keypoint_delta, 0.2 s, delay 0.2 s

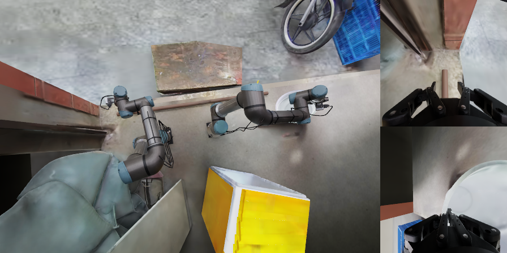R 1072 981 306, 68 73 -2, -73 68 -3, 4. L -457 1154 277, -36 93 -11, -17 5 98, 65. Camera 1539, 9 99 11, 100 -9 0

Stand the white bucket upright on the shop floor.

R513462456414563496412542496 L500500500499500504501500495
